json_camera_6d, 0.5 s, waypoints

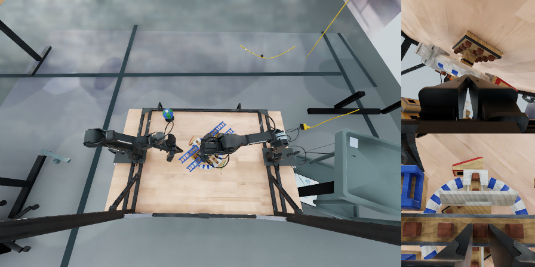R 43 77 888, -34 3 94, 73 -62 28, 13. L -125 115 993, 86 32 39, -12 -63 76, 0. Camera 1046, 0 -41 -91
{"right": {"position": [0.043, 0.077, 0.888], "rotation": [-0.591, -0.783, -0.193, 0.731, -0.621, 0.283], "gripper": 0.013}, "left": {"position": [-0.125, 0.115, 0.993], "rotation": [-0.489, 0.706, 0.512, -0.115, -0.634, 0.765], "gripper": 0.000}}

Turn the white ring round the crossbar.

{"right": {"position": [0.043, 0.077, 0.888], "rotation": [-0.591, -0.783, -0.192, 0.730, -0.621, 0.284], "gripper": 0.000}, "left": {"position": [-0.090, 0.020, 1.033], "rotation": [-0.597, 0.539, 0.594, 0.196, -0.620, 0.760], "gripper": 0.000}}
